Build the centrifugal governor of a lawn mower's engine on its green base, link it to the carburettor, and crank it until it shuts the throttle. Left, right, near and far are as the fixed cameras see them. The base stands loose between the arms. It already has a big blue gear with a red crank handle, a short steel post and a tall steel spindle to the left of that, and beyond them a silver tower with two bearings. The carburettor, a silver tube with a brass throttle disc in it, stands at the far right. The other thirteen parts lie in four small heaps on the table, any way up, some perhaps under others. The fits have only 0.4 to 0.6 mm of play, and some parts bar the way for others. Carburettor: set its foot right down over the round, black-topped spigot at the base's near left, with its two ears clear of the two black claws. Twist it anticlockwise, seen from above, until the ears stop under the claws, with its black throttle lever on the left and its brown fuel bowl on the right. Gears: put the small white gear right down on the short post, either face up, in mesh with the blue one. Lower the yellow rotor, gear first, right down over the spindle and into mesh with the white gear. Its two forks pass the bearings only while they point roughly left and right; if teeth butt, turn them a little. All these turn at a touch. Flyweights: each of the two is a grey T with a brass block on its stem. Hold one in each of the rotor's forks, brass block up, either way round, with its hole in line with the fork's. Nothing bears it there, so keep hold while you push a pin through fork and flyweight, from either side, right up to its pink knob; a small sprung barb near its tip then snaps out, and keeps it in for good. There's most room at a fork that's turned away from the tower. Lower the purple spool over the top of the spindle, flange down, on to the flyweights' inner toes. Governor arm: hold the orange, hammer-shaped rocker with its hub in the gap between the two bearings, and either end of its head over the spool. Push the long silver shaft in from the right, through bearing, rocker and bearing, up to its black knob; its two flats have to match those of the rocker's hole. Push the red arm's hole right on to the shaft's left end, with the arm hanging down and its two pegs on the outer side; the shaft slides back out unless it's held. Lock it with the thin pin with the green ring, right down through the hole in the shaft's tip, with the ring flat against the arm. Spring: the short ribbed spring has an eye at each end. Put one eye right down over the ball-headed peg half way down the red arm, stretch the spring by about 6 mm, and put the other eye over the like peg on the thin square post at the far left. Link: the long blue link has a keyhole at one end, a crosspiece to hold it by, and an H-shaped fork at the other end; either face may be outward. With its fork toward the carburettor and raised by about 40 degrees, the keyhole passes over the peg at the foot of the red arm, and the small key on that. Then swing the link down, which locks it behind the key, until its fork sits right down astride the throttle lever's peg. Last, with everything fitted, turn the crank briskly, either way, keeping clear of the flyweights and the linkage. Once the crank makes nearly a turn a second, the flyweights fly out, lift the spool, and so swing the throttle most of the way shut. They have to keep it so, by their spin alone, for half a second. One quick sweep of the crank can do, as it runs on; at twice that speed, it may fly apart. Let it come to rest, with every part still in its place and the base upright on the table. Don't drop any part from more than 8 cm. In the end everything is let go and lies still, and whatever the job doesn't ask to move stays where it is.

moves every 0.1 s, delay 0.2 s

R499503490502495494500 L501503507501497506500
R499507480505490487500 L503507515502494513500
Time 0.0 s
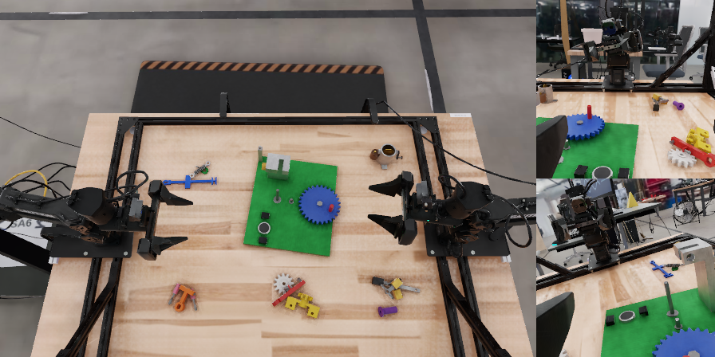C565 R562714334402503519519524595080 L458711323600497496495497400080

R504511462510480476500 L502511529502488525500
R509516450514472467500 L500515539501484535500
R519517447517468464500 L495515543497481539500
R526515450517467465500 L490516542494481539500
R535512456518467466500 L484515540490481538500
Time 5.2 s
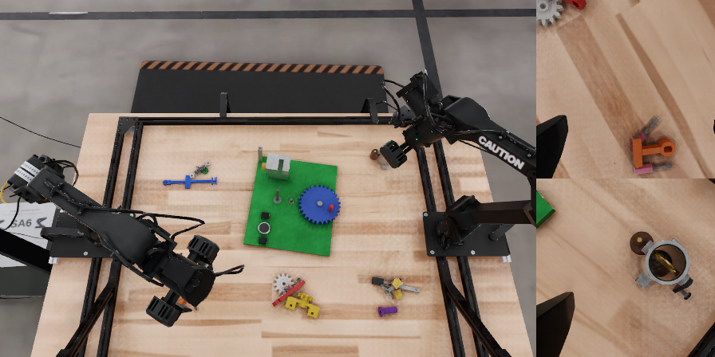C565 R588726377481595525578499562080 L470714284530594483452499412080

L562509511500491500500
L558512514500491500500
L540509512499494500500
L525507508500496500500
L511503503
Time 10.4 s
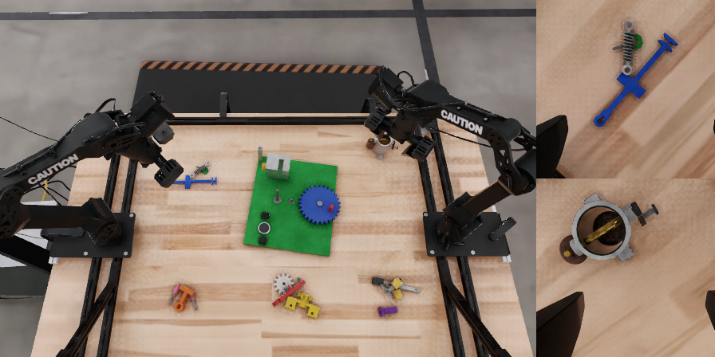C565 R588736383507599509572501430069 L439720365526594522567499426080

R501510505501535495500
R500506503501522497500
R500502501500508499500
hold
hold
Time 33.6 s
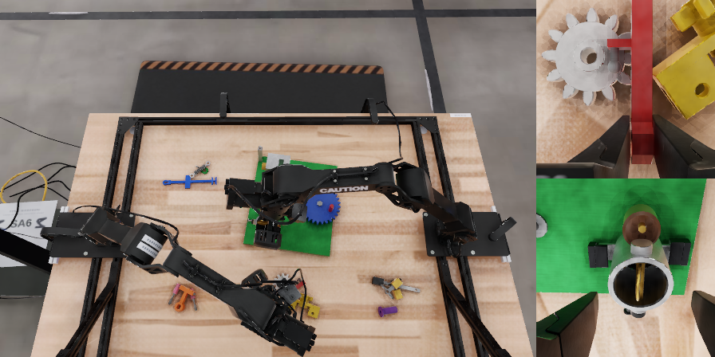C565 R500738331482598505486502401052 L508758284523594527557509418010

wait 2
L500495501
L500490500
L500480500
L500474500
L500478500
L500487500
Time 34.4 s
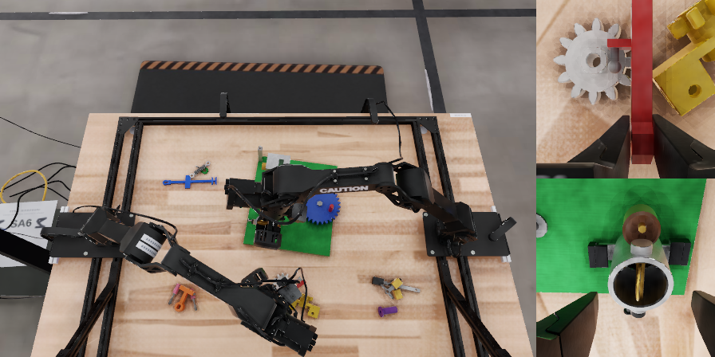C565 R500738331482598505486502401052 L508755284523594527557510418010

L500494500
L500498500
hold
hold
hold
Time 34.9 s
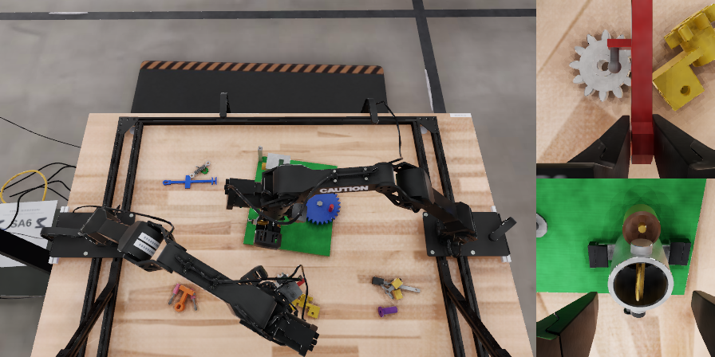C565 R500738331482598505486502401052 L508748284523594527557510418010

hold
R504493498499508503500 L496496498499508501491
R508486497499516505500 L491492497498515503491
R518477495496531511500 L481489494497529504491
R527470494494543516500 L473489492496540505491
R533473494490548519500 L467499493497545505491
R534476495489547519500 L465510494497546504491
R535483498486545520500 L460524497498545502491
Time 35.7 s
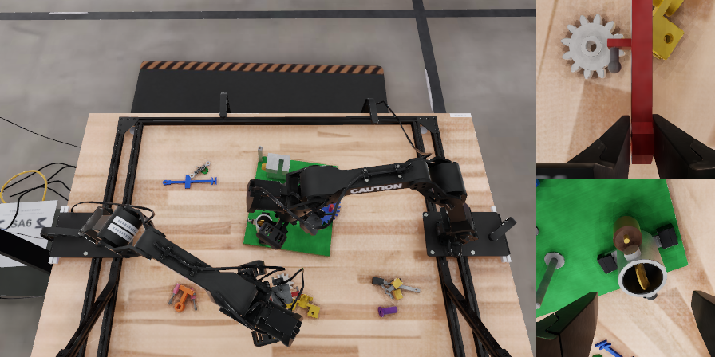C565 R508728329469594511442491419052 L500744282525596511516507401010

R535487499484544521500 L457531499498544501491
R534493499480542522500 L471528500499529500491
R533496499479541522500 L486520500499514500491
R531500501477540523500 L496514500499504500491
R529501501475539524500 L498513500
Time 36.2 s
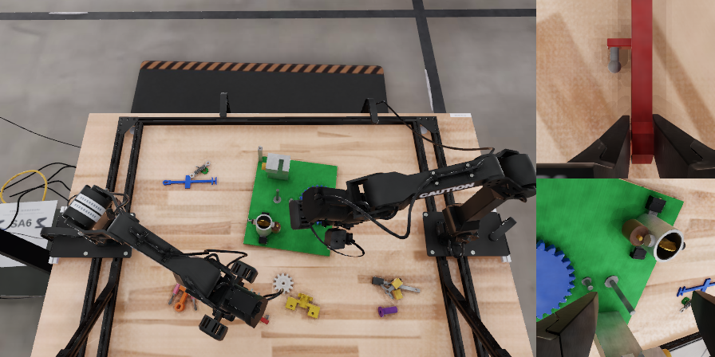C565 R526720328449583521414450488052 L483755281522597490452502412010

R527504502472537524500 L499509500
R525506502471535524500 L499505500
R522506502469533524500 L499503500
R521507502468532524500 L499503501
R519508502466531525500 L499502501
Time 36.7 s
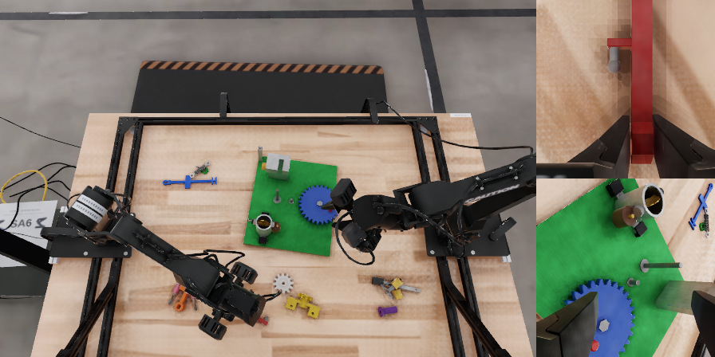C565 R540721328432569527457434562052 L483758281523597489450501413010

R518509503465529525500 L499502501
R517509503466526524500 L499502501
R515508502467523522500
R510506502476516516500
R506503502484510511500
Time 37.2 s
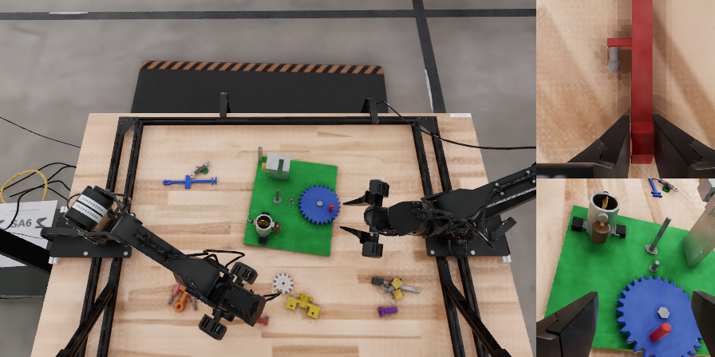C565 R549725329420552530521477595052 L483758281523597488450501413010

R503501501493504505500
hold
hold
hold
hold
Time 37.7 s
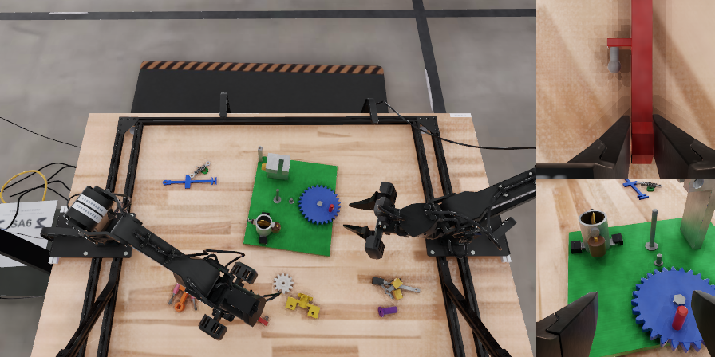C565 R551726330417547531535500594052 L483759281523597488450501413010

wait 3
R495500495504495495526 L500500500500500500514
R489500491508490490526 L500500499500500500513
R479501482514479482516 L500500500500500500511
R472503476519471475500 L502497499
R469505473519465474500 L502498499
R469509472517463474500 L501499499
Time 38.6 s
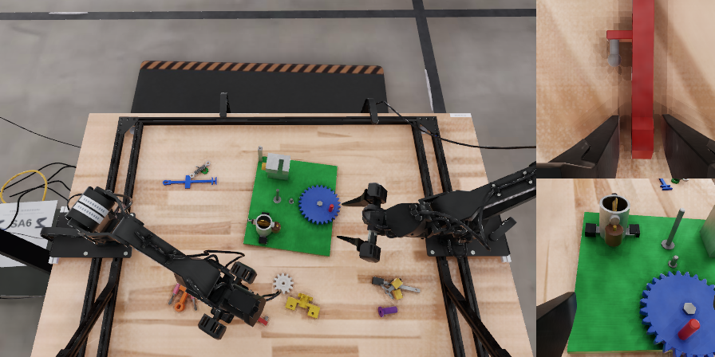C565 R545727325422558522514482597078 L482760281521597489450501413021

R469512474513461477500 L500494500
R470514472509458478500 L498489501
R470517475505457481500 L496479502
R471519475502455483500 L494471503
R471521478496455487500 L493463519501493491500
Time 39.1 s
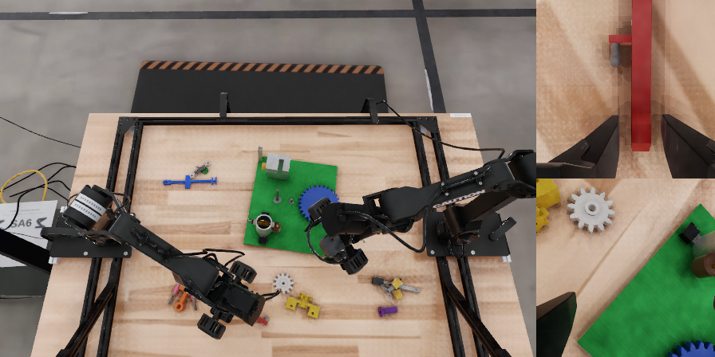C565 R531732313445583496448469579078 L482757281522597489450501413021

R472521478491455490500 L492459535502486483500
R474522481487459495500 L489461546501481478500
R477521485484463498500 L486463548500479476500
R484515491486475500500 L481469551498478476500
R490509495490485500500 L479472552498477475500
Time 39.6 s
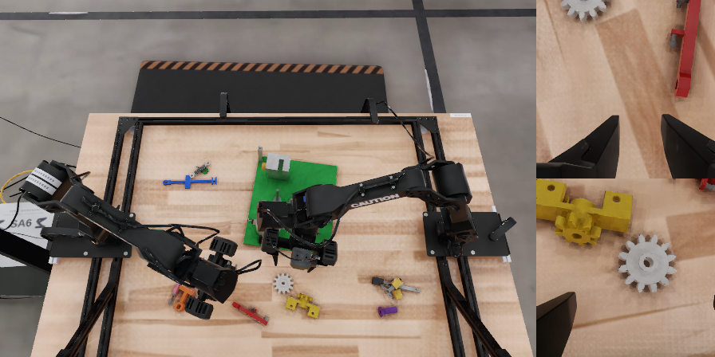C565 R516744301484588454401490514078 L478738295545589496469512406021

R496505497496494500500 L476480551496477475500
R499502499 L474484550495477475500
L474491547494478476500
L475496544494479477500
L482500530495485484500
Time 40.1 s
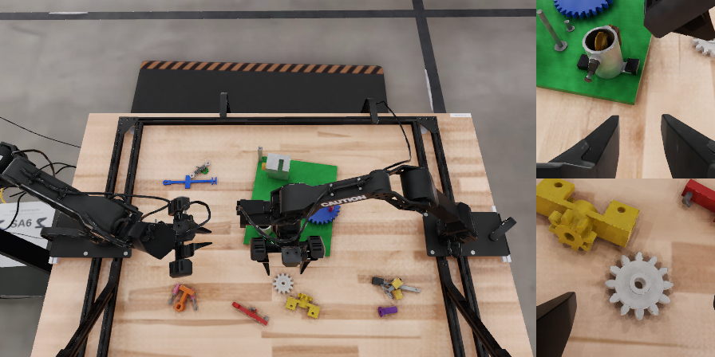C565 R512748300495581442401490496078 L466726320577562517513510401021

L489501518497490490500
L495500508499496495500
L498501503
hold
hold
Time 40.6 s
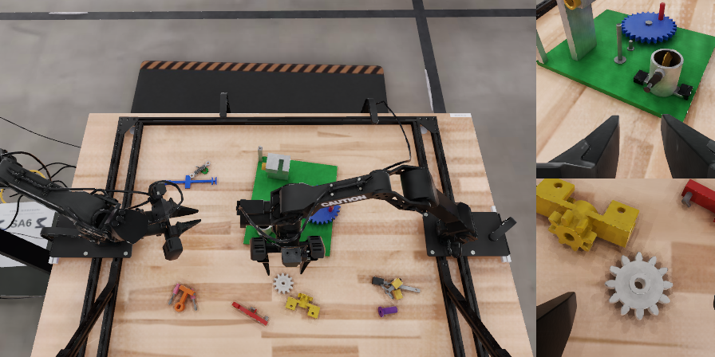C565 R512748300495581442401490496078 L460725331584546530534500406021

hold
hold
R499504500499500498489
R498508499498500497489
R498516496496500494493
R498521494494501492500
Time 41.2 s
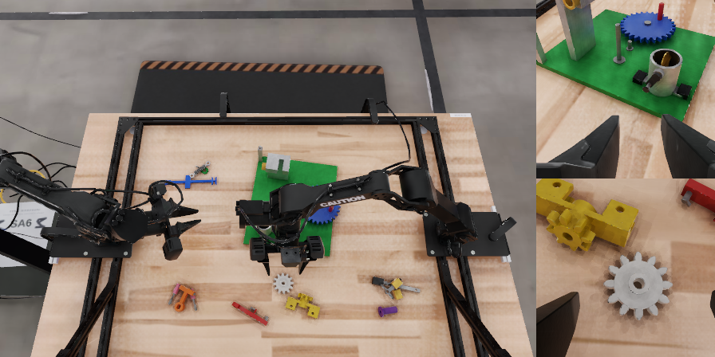C565 R512749299496581442400492496071 L460725331584546529533499406021

R498519493495500494500
R499513493498500497500
R500509493
R500508492
R500507495
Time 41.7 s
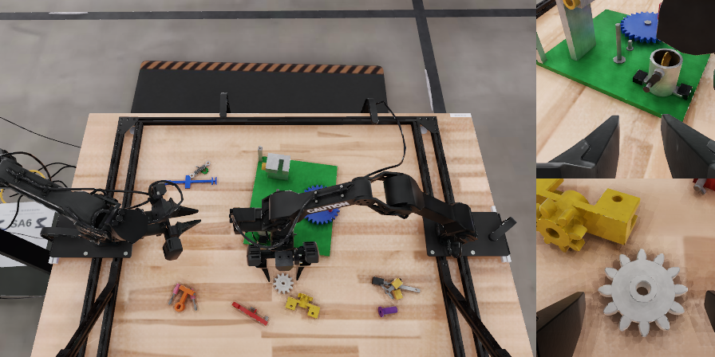C565 R511756297502578437400500497067 L460725331584546529533500406021

R501505497
R501502498
hold
R500500500500500500471
R500500500500500500471
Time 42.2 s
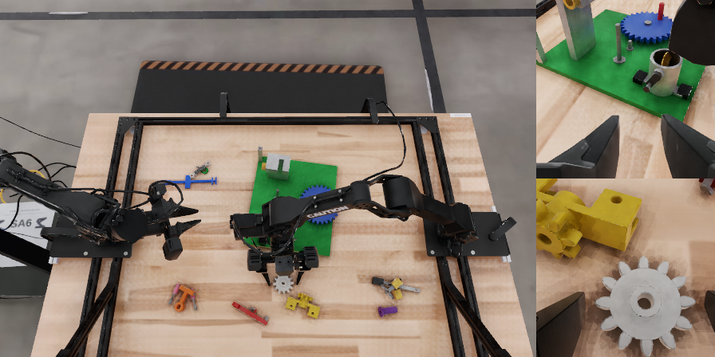C565 R512759295502578437400500497067 L460725331584546529533500406021

R500500500500500500482
R500500500500500500485
R500500500500500500485
R500500500500500500485
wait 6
R501496500
R501490500
R500480500
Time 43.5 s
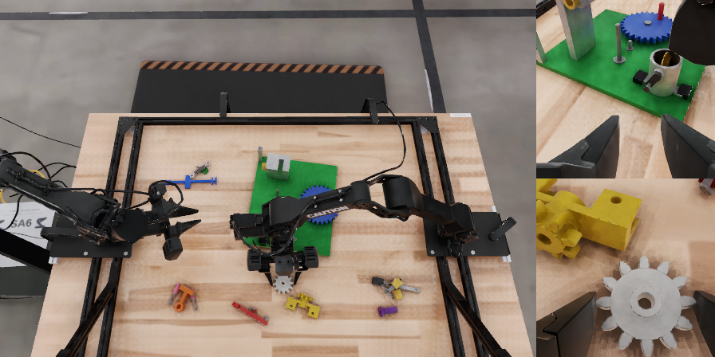C565 R512759295502578437400500497054 L460725331584546529533500406021

R501475500
R500479500
R500487500
R500495500
hold
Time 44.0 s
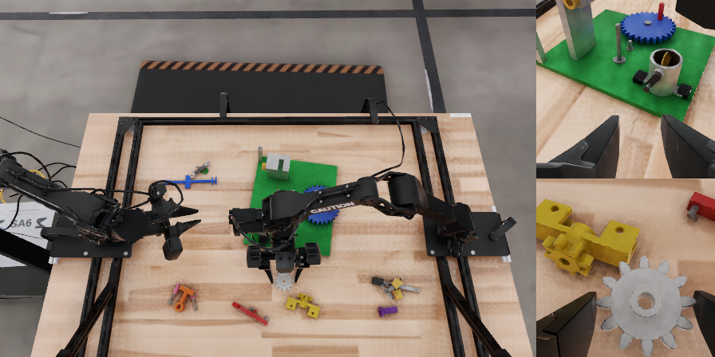C565 R512750295502578437400500497054 L460725331584546529533500406021

hold
hold
R502496508503507499490
R503490516507514497490
R508485531511528495490
R511481542514539495490
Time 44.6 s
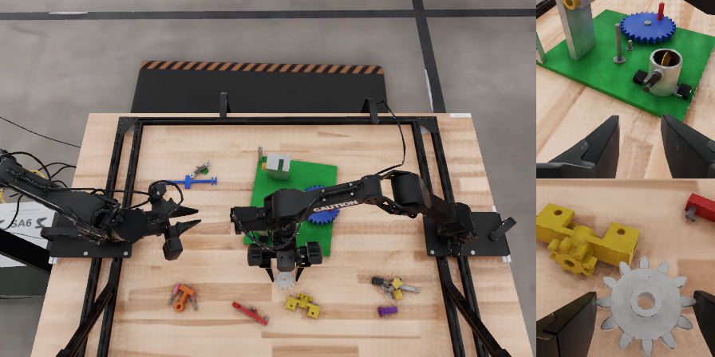C565 R512749295501578438400500499054 L460725331584546529533500406021

R512485547513545497490
R510488546511546499490
R508496545507546501490
R506499545505547502490
R503503545502547504490
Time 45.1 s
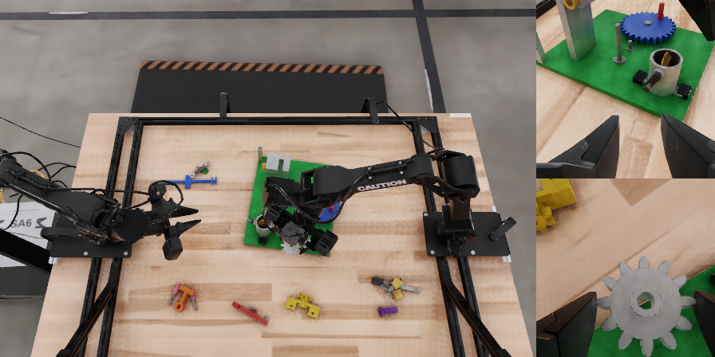C565 R517740317471590468425499566054 L460725331584546529533500406021

R501505545501547506490
R500506544499546509490
R500507544497546511490
R501508543496543513490
R502509541496541515490
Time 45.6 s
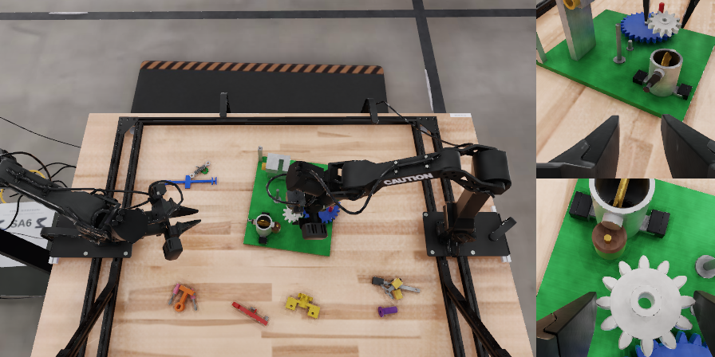C565 R519742339451587505497492600054 L460725331584546529533500406021

R501514524497524509490
R500517508499508503490
R500515499
R500510499
R499504500
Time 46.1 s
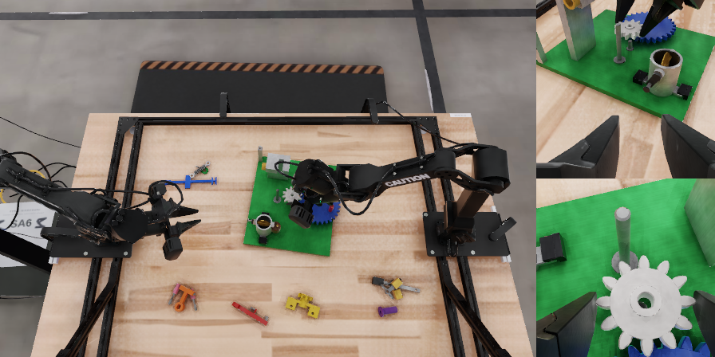C565 R519748352445579526541499591054 L460725331584546529533500406021

R500502500
hold
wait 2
R501503500500499501490
R501504500500498502490
R500504499500498503490
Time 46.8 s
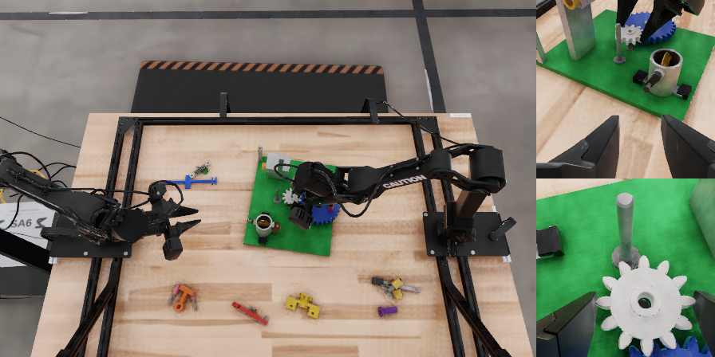C565 R519750352445579526541499591054 L460725331584546529533500406021

R500503499500498503490
R500504499
R499505499
R499505499
R500504500
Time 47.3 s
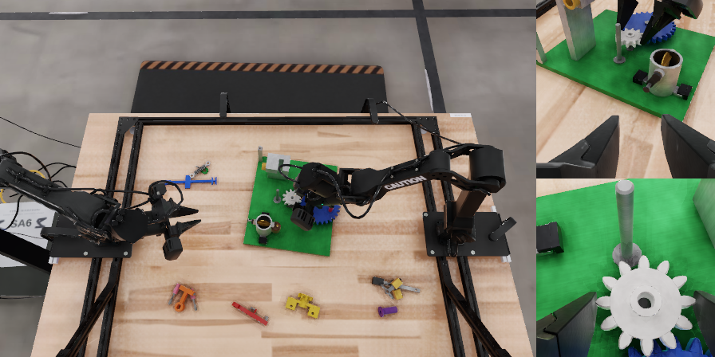C565 R519752352441577525539500592054 L460725331584546529533500406021

R500504500
R500504500
R500505500
R499503500
R500504499
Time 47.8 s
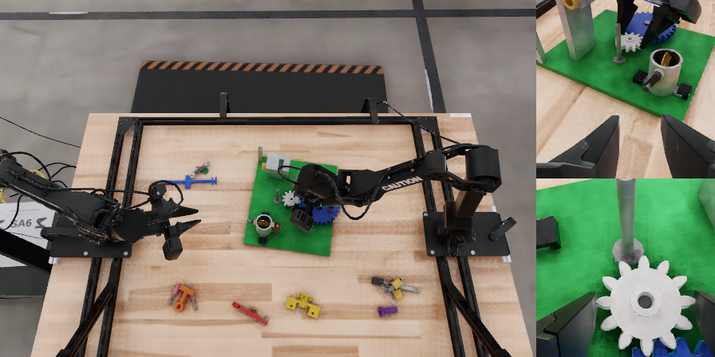C565 R519754352441577524539500592054 L460725331584546529533500406021

R500505500
R500505500
R500503500
R500500500
hold
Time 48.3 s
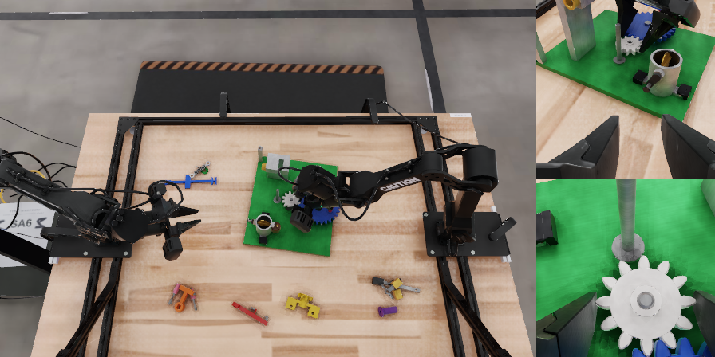C565 R519755352441577524539501592054 L460725331584546529533500406021

hold
hold
L506497494501502502530
R501500500 L513494489502505504530
L527490477504509507518
L537490467506513510500
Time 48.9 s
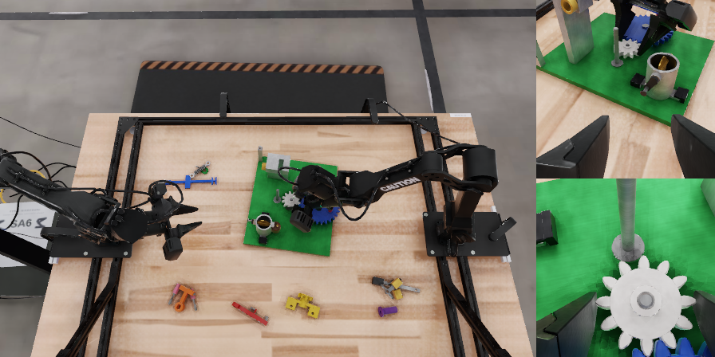C565 R519755352441577524539501592054 L461723330584546528532500405040

R500500499500500500514 L544494461506515510500
R500500500500500500509 L545500461506515510500
R501500500500500500506 L545508460506514509500
L544512460505513509500
L542519462505513508500
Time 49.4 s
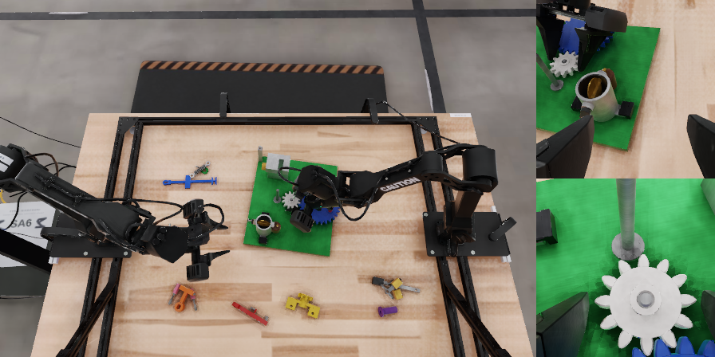C565 R519756352441577524539500592063 L481723313580559515508514401050

L540523462505513508500
R502494499 L537529463505513508500
R507490498 L536532464504512508500
R512482495 L531536468503512507500
R516477493 L528536470503511506500
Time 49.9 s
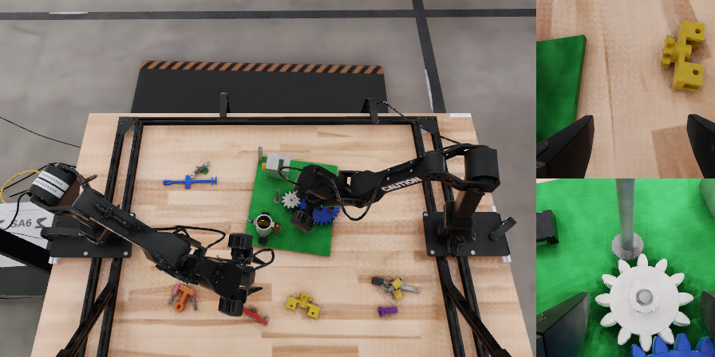C565 R519755351441577524538501592062 L499733296573568504486521403050

R513481495 L518527479502508504500
R509488497 L512517486501505502500
R504495499 L505507494
L502502498
hold
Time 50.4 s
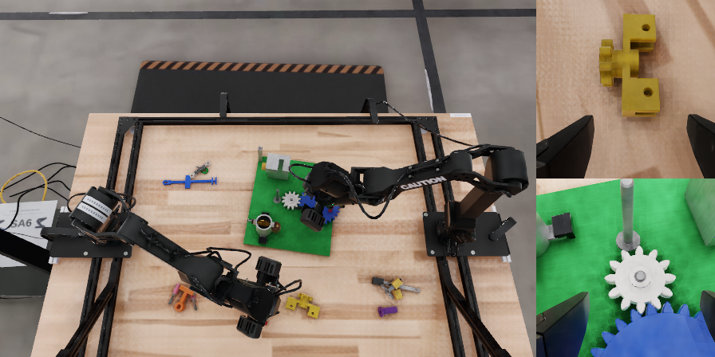C565 R525746349441577524538500592062 L510748283566575496469523408050

hold
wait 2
L502503500500500500488
L505506500500500500488
L508512500500500500492
L511514500
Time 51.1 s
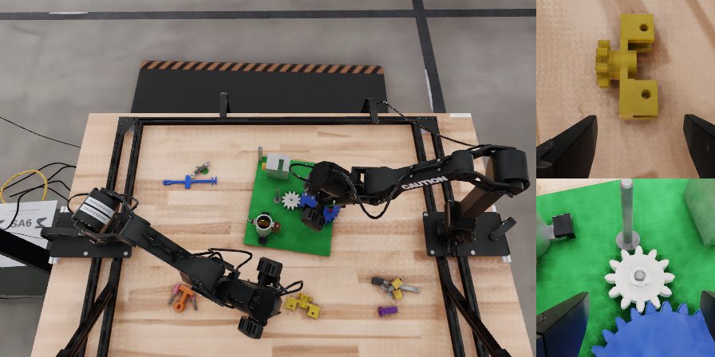C565 R525746349441577524538500592062 L511749283566575496468523408046

L510512500
L508509499
L507507500
L506507499
L505505500
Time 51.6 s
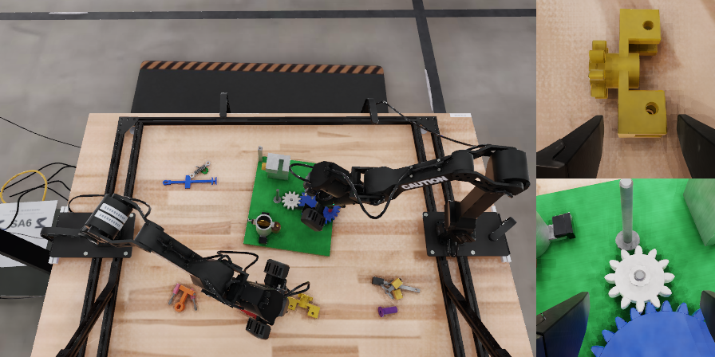C565 R525746349441577524538500592062 L515755283566575496468523408039

L503503499
L502501499
hold
L500500500500500500472
L500500500500501500472
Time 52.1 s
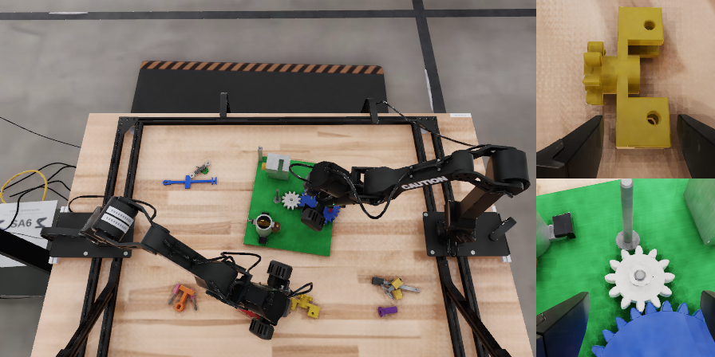C565 R525746349441577524538500592062 L517757283566575496468523408039

L500500500500500500483
L500500500500500500485
L500500500500500500485
L500500501500500500485
L500500500
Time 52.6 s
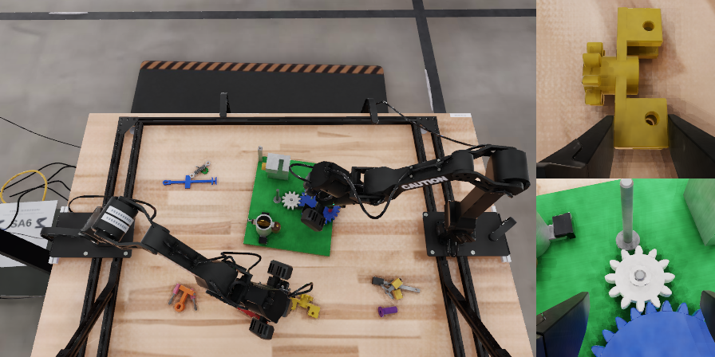C565 R525746349441577524538500592062 L517757283566575495468523408027

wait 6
L500495500
L500489500
L500480500
L500474499
L500478500
L500486500
L500494499
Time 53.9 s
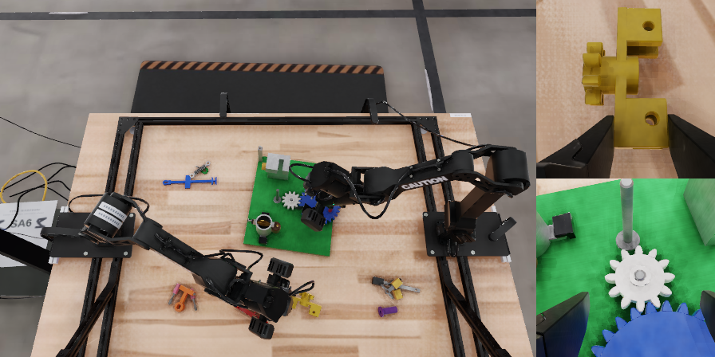C565 R525746349441577524538500592062 L517750283566575495468523408027

hold
hold
hold
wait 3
R498498492503493501483 L495496507494495499490
R496496484506486503483 L491491513488490498490
